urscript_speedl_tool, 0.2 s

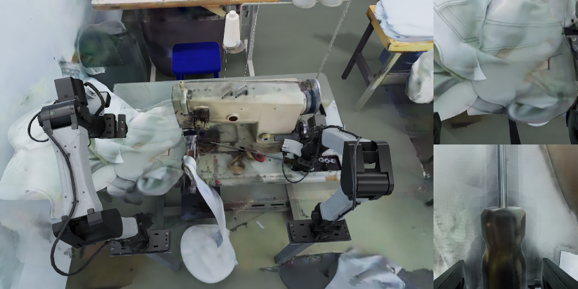R 290 945 472, -26 96 8, 28 -1 96, 57. L -344 656 446, -1 89 46, 100 -1 4, 98. Camera 963, -2 86 51, 100 2 0

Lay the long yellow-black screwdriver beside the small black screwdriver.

speedl(in_tool([0.001, 0.000, -0.005, 0.00, 0.00, 0.00]), a=5) # right
rq_move(114) # right
speedl(in_tool([0.000, 0.000, 0.000, 0.00, 0.00, 0.00]), a=5) # left
rq_move(0) # left
